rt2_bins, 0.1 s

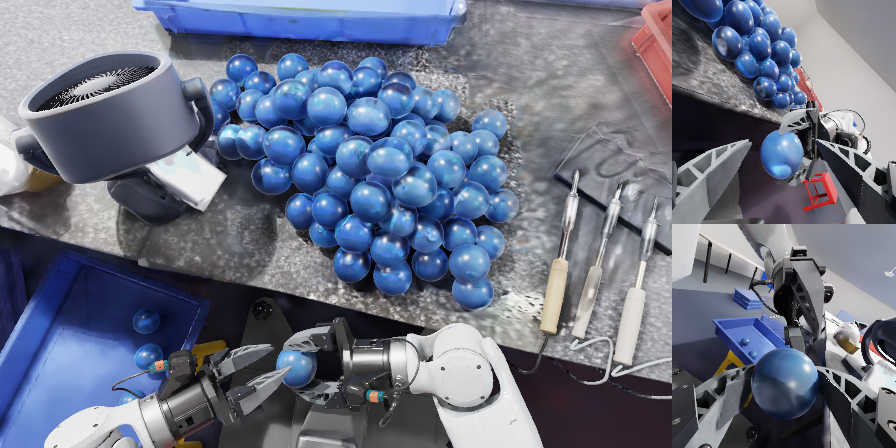R 166 73 64, -20 94 -28, 82 32 48, 65. L 167 103 91, 59 -75 -29, -28 -53 80, 78. Camera 198 8 771, 28 6 -96, 17 -99 -1

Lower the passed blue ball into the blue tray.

0 128 133 132 128 128 128 85 128 128 128 128 128 128 0
